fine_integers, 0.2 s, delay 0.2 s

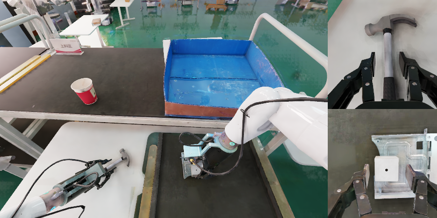R 475 -145 67, 1 26 -97, 100 -3 1, 59. L 523 252 24, 68 -37 -64, -72 -54 -45, 39. Camera 242 -20 696, 69 2 -72, -1 -100 -3
47472,-14519,6743,-21132,-20550,-2860,5929,52253,25173,2363,-23687,14859,-13080,3912

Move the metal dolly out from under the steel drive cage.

47373,-14485,5338,-21100,-20576,-2822,5531,52261,25159,2363,-23685,14868,-13084,3976
